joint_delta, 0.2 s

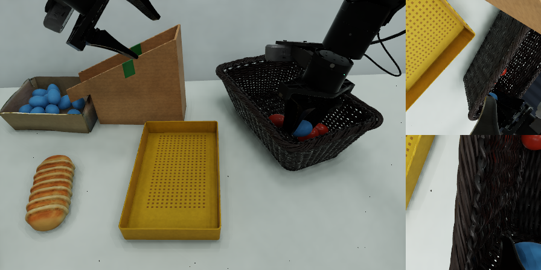R joints 11 134 -93 20 55 -27, 422 -140 90, -6 24 -97, 43 -87 -24, 35. L joints -7 122 -96 -47 58 -32, 474 117 232, 22 -64 -74, 67 -45 59, 64. Camera 29 13 416, 75 2 -66, 1 -100 -2

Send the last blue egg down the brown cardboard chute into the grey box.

R507450523596484466489 L511487555432500525501
